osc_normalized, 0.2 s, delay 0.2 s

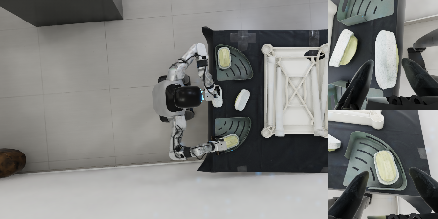R 251 -297 123, 73 -3 -68, 5 -99 9, 77. L 231 2 73, 29 -54 -79, -94 0 -35, 55. Camera -5 -26 1987, -4 -2 -100, 99 -9 -4

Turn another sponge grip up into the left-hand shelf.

[0.000, 0.000, 0.000, 0.000, 0.000, 0.000, -0.99, 0.003, 0.000, -0.007, 0.004, -0.002, 0.000, -0.34]
